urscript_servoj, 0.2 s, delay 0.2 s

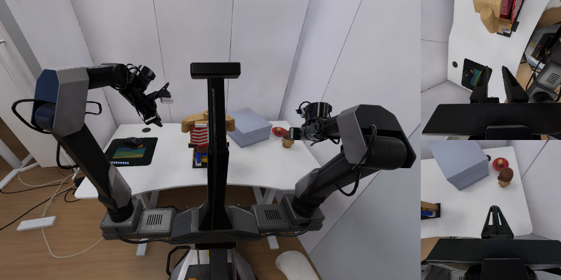R joints -11 60 -25 -2 4 -2, 247 -366 221, 76 -8 -64, -12 -99 -1, 0. L joints -24 79 -77 53 -3 49, 251 212 298, 39 -28 -87, -90 -33 -30, 28. Camera -367 25 673, 79 -2 -61, -3 -100 0
servoj([-0.1916, 1.0417, -0.4320, -0.0359, 0.0631, -0.0327]) # right
rq_move(255) # right
servoj([-0.4231, 1.3874, -1.3464, 0.9241, -0.0600, 0.8557]) # left
rq_move(178) # left

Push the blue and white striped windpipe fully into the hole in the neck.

servoj([-0.1281, 1.5792, -1.4440, 1.0843, 0.0823, 1.2781]) # left
rq_move(179) # left
